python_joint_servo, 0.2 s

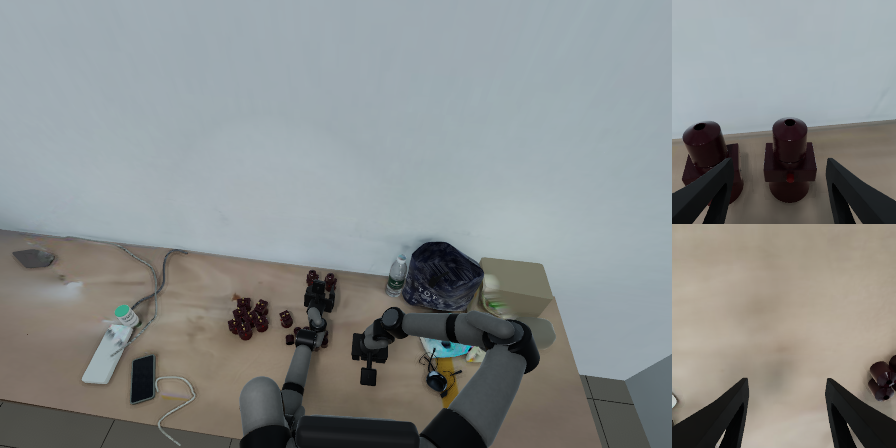R joints -89 38 -104 -109 -24 -17 -51, 305 -59 161, -1 -1 -100, 7 100 -1, 49. L joints 9 1 -9 -94 -4 6 -4, 598 91 89, 96 -21 -19, -21 -98 -1, 59. Camera -123 33 1240, 67 2 -74, 4 -100 1
right.servo_j([-1.559, 0.662, -1.815, -1.903, -0.411, -0.302, -0.895])
right.gripper.move(0.049)
left.servo_j([0.161, 0.026, -0.159, -1.645, -0.065, 0.110, -0.069])
left.gripper.move(0.059)

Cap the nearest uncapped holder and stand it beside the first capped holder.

right.servo_j([-1.561, 0.661, -1.812, -1.903, -0.408, -0.302, -0.895])
right.gripper.move(0.050)
left.servo_j([0.229, 0.108, -0.132, -1.803, -0.015, 0.190, -0.079])
left.gripper.move(0.060)
